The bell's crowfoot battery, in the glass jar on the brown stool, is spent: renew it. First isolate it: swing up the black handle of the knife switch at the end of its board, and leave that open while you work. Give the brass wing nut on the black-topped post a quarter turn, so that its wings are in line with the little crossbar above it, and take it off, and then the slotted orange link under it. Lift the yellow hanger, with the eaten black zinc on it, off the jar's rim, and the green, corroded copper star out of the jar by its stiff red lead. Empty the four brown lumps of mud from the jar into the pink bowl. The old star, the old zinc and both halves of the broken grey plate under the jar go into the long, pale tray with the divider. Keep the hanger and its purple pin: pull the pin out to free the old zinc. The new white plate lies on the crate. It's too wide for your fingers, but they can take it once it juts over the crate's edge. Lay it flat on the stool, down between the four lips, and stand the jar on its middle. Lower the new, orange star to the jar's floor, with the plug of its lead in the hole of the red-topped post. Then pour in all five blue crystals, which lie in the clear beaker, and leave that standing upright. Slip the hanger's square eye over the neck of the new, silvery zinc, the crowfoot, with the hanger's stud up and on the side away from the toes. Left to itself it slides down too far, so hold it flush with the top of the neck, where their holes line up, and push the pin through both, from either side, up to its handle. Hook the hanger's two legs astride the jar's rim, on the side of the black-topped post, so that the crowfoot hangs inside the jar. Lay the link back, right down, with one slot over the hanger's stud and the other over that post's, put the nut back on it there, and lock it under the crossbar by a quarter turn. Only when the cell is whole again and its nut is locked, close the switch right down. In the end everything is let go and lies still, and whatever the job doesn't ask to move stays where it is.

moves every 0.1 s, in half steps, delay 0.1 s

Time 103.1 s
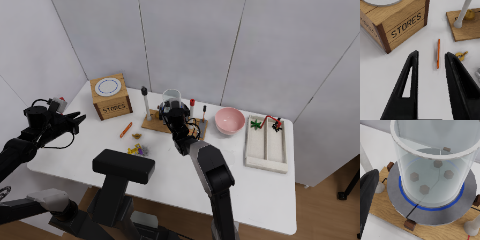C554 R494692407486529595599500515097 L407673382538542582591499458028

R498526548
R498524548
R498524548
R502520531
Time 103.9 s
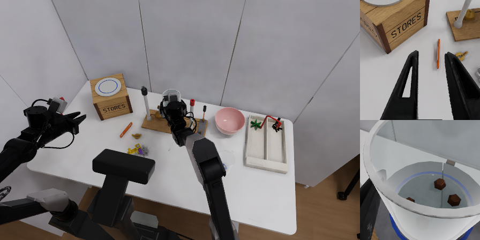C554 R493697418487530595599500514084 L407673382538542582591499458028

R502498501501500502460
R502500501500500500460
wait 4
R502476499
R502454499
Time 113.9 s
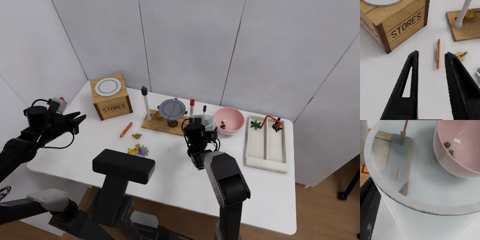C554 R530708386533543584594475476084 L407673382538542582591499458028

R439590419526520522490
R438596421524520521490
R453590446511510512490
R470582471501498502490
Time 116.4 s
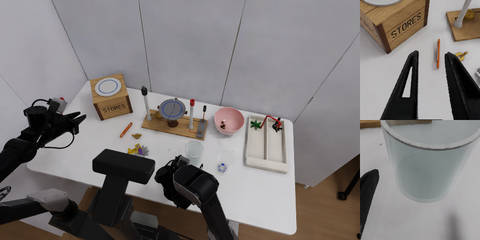C554 R514724357543532585590496456097 L407673382538542582591499458028

R453416541495488458460
R448446561490490447460
R451470565489492441465
R449490567486490440478
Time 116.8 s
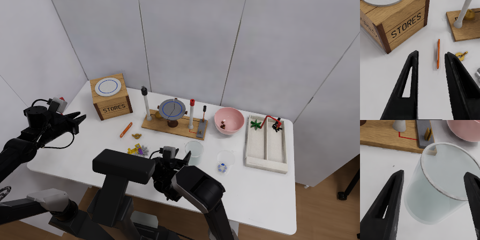C554 R504712366545522587584458467038 L407673382538542582591499458028

R451498567486490440491
R451500567486490440500
R453502566486492440500
R454502568486492440500
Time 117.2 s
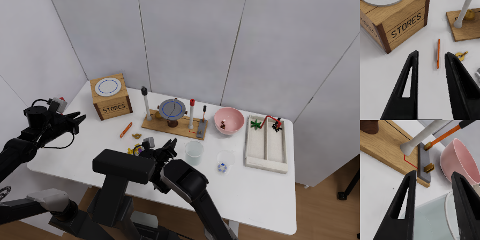C554 R492711379544511589558420482030 L407673382538542582591499458028

R454502568486492438500
R456502567486492440500
R454502568486490440500
R465502555488492454500
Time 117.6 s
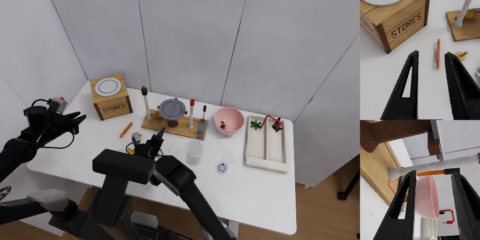C554 R483710390540503592520402495030 L407673382538542582591499458028

R478502543492496469500
R494496524498500484500
R503492510
R507492504
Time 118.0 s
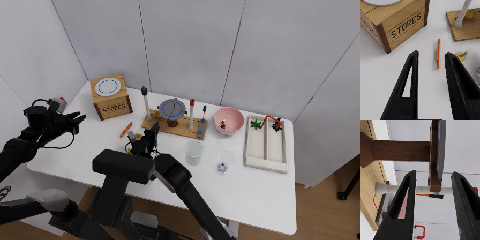C554 R478712396536501593500400501030 L407673382538542582591499458028

R507488502
R507486502
R507486502
R507488502
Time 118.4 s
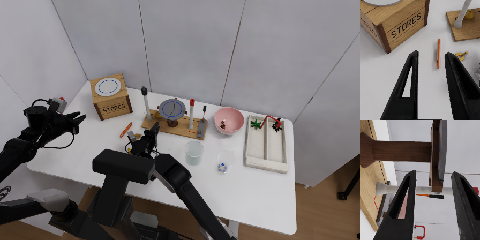C554 R478712397536501593500400501030 L407673382538542582591499458028

R505492503
R504492501
R502494499
hold
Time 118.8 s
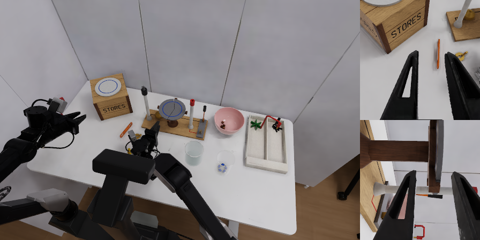C554 R478711397537500593500400500030 L407673382538542582591499458028

hold
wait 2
R505496513
R511492528
R516490539
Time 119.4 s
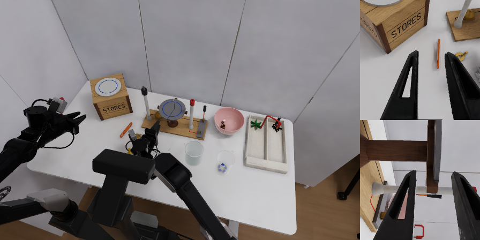C554 R479710398537500593500400500030 L407673382538542582591499458028

R519494542
R518500545
R520506546
R514510529
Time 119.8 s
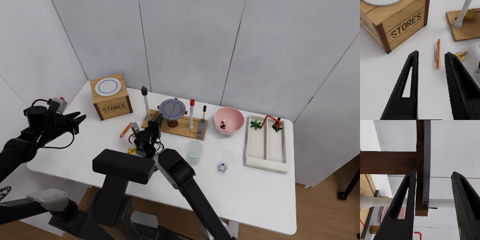C554 R482708406537500593501400499030 L407673382538542582591499458028

R507510513
R497508503498498499470
R494506502498498501470
R496504501500498500484
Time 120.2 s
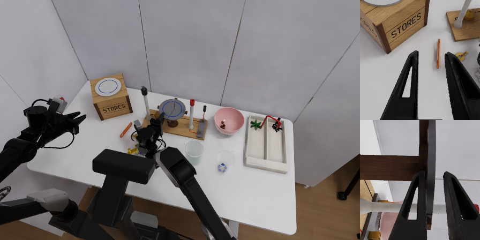C554 R484708408538500593500400500011 L407673382538542582591499458028

R496502501500500500495
R498502501500500500495
R498502501500500500495
hold
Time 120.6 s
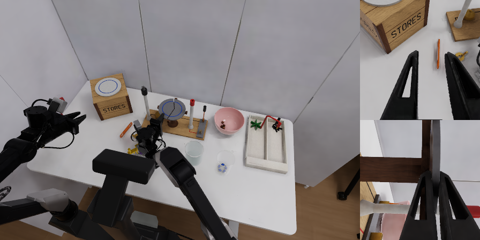C554 R483709409537500593500400500006 L407673382538542582591499458028

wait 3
R500478500
R502456499
R503428487
R504410476
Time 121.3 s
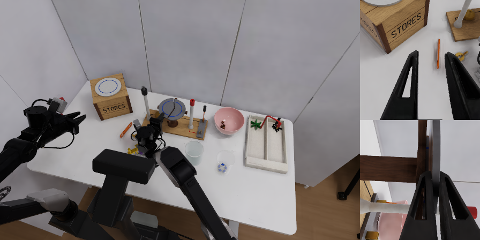C554 R484706409538501593499400502006 L407673382538542582591499458028

R519394462
R530390451
R566398466501498504495
R593410486
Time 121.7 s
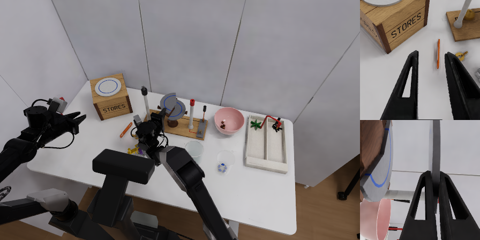C554 R487691403537502593499400502006 L407673382538542582591499458028

R620432508499500504495
R629448520497500505495
R630462524497500503495
R632470523497502505495
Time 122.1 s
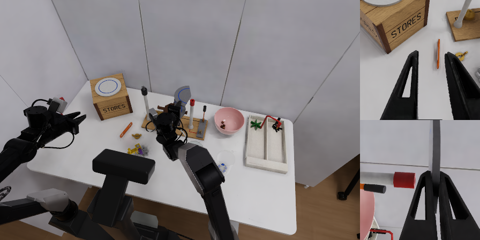C554 R506681405532505595501400505006 L407673382538542582591499458028

R634480512495504505495
R635484502493502506495
R634486490494502510495
R636486481495504512495
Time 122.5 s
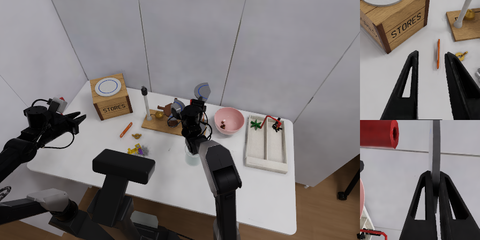C554 R528680408529511595505401510006 L407673382538542582591499458028

R633488469493504512495
R631490462493504512495
R627490448493504514495
R623492441492504517495
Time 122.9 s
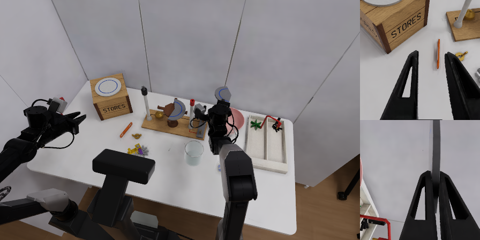C554 R553680402526521594515403517006 L407673382538542582591499458028

R616492428492506519494
R610492422495506520495
R601494411496506524495
R594496403496508524495
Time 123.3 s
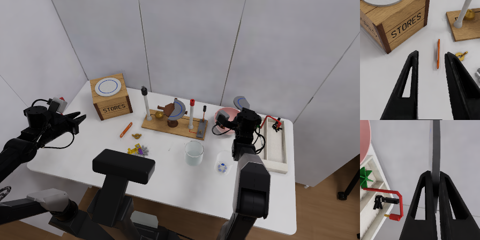C554 R569682391522530593527407523006 L407673382538542582591499458028

R582502396498508525495
R571508391499510529495
R568540412499510527495
R566568437500508525495
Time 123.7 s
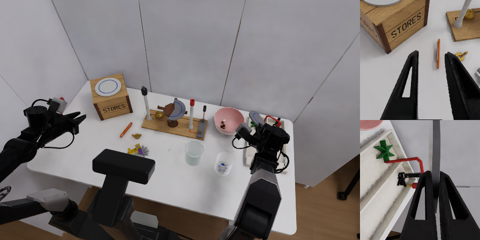C554 R583685372516535592547415524006 L407673382538542582591499458028

R558600477496508518495
R550618508494508510495
R526630522494502508495
R509640520494500508495
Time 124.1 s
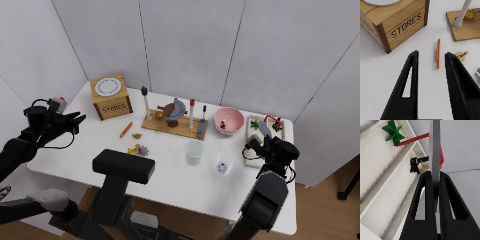C554 R592702371517535592553418521006 L407673382538542582591499458028

R501622510491498506495
R497600503491498506495
R494556502495500503495
R494528500
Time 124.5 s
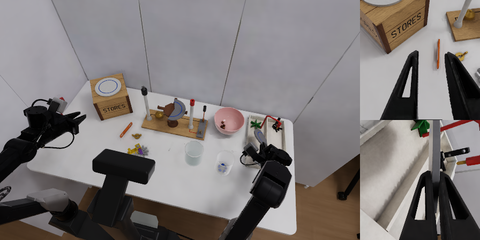C554 R593718373517537591555419523006 L407673382538542582591499458028

R494508500
hold
hold
hold
hold
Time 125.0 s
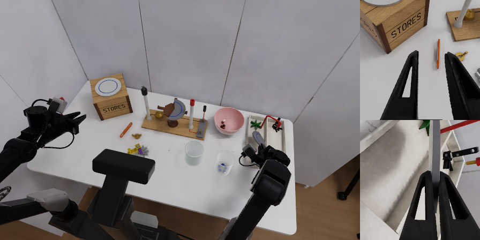C554 R592720373516538591555420524006 L407673382538542582591499458028

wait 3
R509508496
R520516491501502498495
R518534491
R511550493
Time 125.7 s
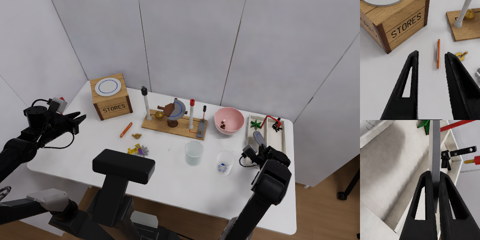C554 R594721372518536592554419522006 L407673382538542582591499458028

R503552495
R503550495
R503532495
R503518497
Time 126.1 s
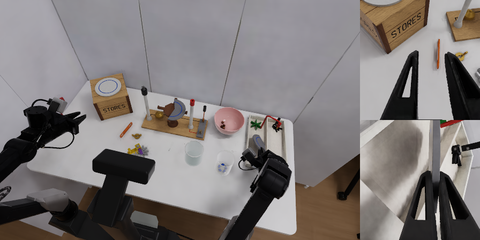C554 R594728372517537591554419522006 L407673382538542582591499458028

R503506497
R503502497
hold
hold
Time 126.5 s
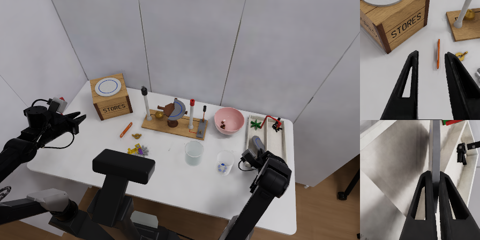C554 R594729372517538591555419523006 L407673382538542582591499458028

hold
hold
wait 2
R500504500
R500508500
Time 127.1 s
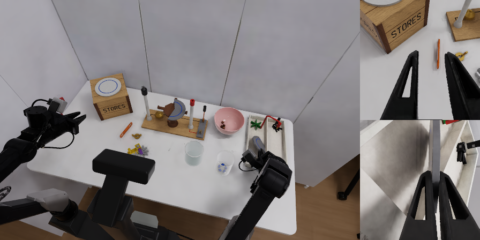C554 R595729372517538591555419523006 L407673382538542582591499458028

R500506500500500500515
R500506500498500501515
R498504499498500501511
hold
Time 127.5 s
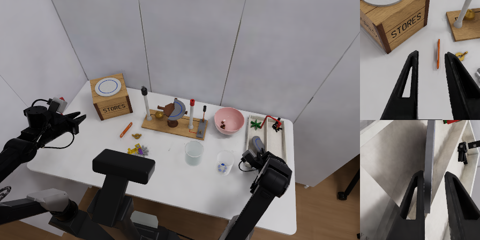C554 R595730372517538591555419523018 L407673382538542582591499458028

hold
hold
hold
R495488481
R491478459
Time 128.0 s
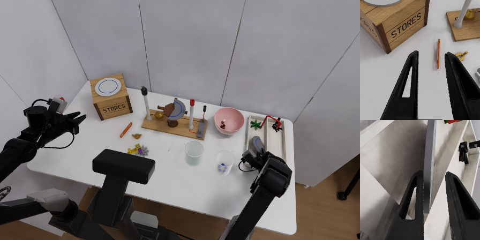C554 R594730371517538591555420524019 L407673382538542582591499458028

R494454444
R494434439
R494402444505502497500
R492380446507502496500
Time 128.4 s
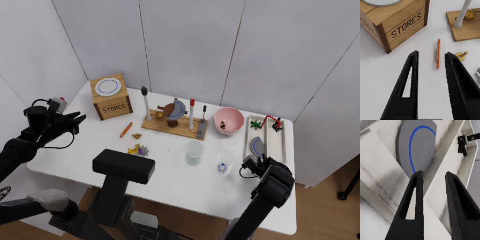C554 R592722360515541590557422526019 L407673382538542582591499458028

R475370459507500488510
R461372471509500479510
R451404527508498467506
R446436578506494459500
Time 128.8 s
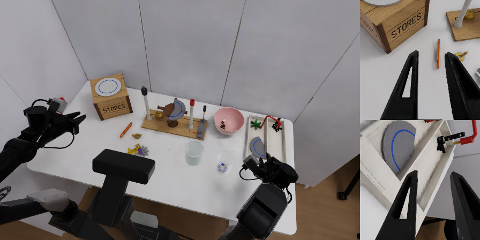C554 R588706354520539590551417524028 L407673382538542582591499458028

R431470607503488464500
R424490611502488468500
R410502604503490472500
R399504595504492476500
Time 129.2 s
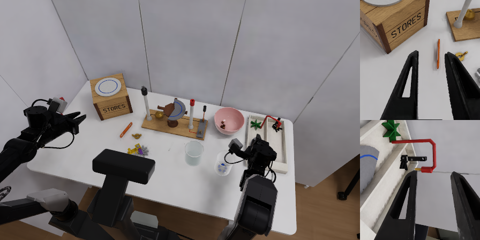C554 R578697371529529591526406521029 L407673382538542582591499458028

R387506583505492480500
R381504575508492481500
R373506560506492484500
R368508549507494486500
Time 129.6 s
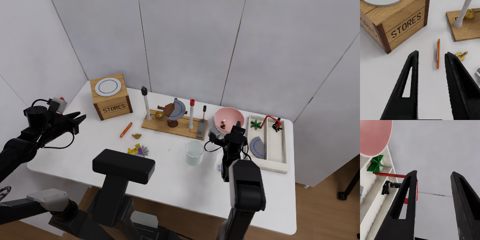C554 R558695387533518593510402515029 L407673382538542582591499458028

R365506536509494487500
R362508524510494489500
R360514510506496492500
R360516502507496494500
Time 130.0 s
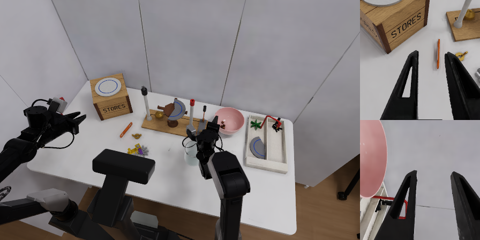C554 R539695391536509593503400508029 L407673382538542582591499458028

R363518484505496497500
R368524469506496498500
R367528467504496499500
R366532471504496499500
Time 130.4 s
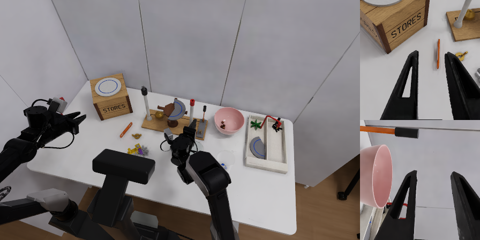C554 R513697387538502592501400502029 L407673382538542582591499458028

R380548499
R390562523502496499500
R431568537
R463566541
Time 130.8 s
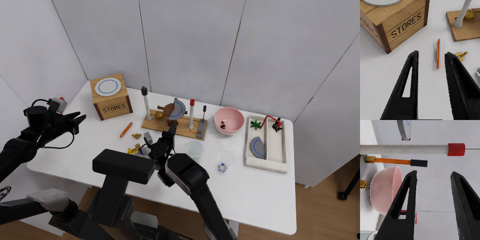C554 R495704389537499593502400499029 L407673382538542582591499458028

R486542524
R497520511
R501506504
hold
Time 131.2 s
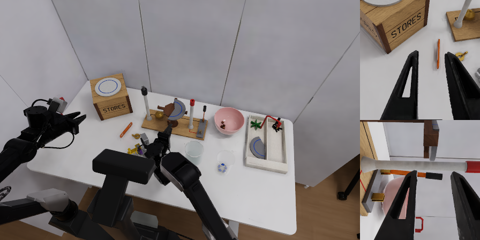C554 R492709392537500593500400500029 L407673382538542582591499458028

hold
R508500516
R514498529
R520502538
R521502542
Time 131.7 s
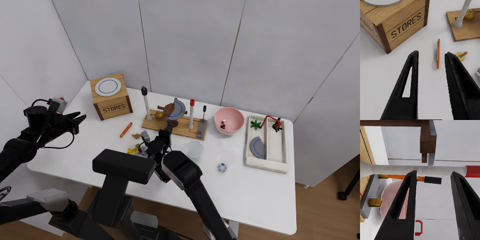C554 R494709395536500593500400500029 L407673382538542582591499458028

R522504544
R524504543
R515506527
R509506510
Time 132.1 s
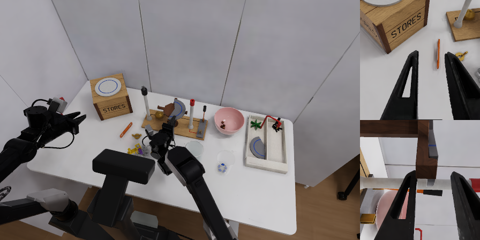C554 R498708404537500593500400500029 L407673382538542582591499458028

R501504502500502500471
R500502500500500500471
R498502501500500500484
R500502500500500500495
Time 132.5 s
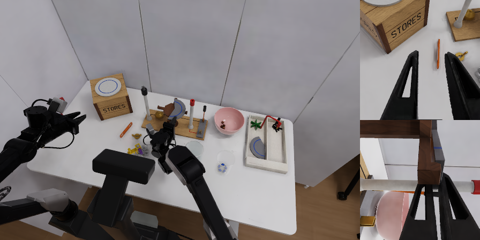C554 R498709404537500593500400500006 L407673382538542582591499458028

R500502500499500498495
R500500500500500500495
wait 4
R499478498
R498458499
